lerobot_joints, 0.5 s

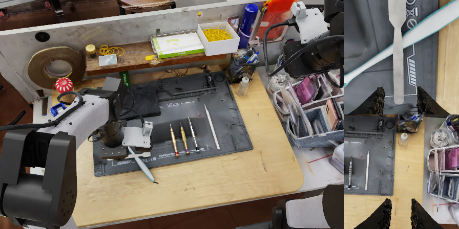R joints -12 77 99 -83 -6 -13, 282 -284 312, 48 0 -88, 2 -100 1, 21. L joints -20 101 65 -53 3 76, 286 125 42, 0 -5 -100, -99 13 0, 33. Camera -105 56 813, 53 -11 -84, -19 -98 0
{"right_j1.pos": -12.4, "right_j2.pos": 77.5, "right_j3.pos": 99.1, "right_j4.pos": -83.1, "right_j5.pos": -5.7, "right_j6.pos": -12.6, "right_grip.pos": 23, "left_j1.pos": -20.3, "left_j2.pos": 101.1, "left_j3.pos": 65.3, "left_j4.pos": -53.0, "left_j5.pos": 2.5, "left_j6.pos": 76.1, "left_grip.pos": 35}

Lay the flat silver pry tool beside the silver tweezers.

{"right_j1.pos": -12.4, "right_j2.pos": 77.5, "right_j3.pos": 99.1, "right_j4.pos": -83.1, "right_j5.pos": -5.7, "right_j6.pos": -12.6, "right_grip.pos": 23, "left_j1.pos": -20.2, "left_j2.pos": 104.5, "left_j3.pos": 63.8, "left_j4.pos": -49.4, "left_j5.pos": 2.0, "left_j6.pos": 76.2, "left_grip.pos": 36}
